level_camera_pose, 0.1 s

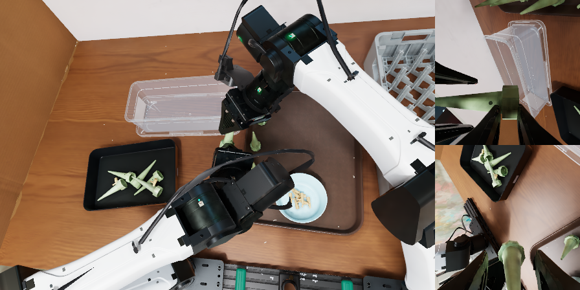R -75 521 260, -65 74 -18, 59 64 50, 38. L -86 543 216, -12 56 82, -32 76 -57, 14. Camera 754, -18 91 39, 98 19 0
R481630315435574482559564550038 L479636304488556582468576443014

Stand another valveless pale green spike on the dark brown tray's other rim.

R481630316436575483560562550039 L479636304488556582468576443007
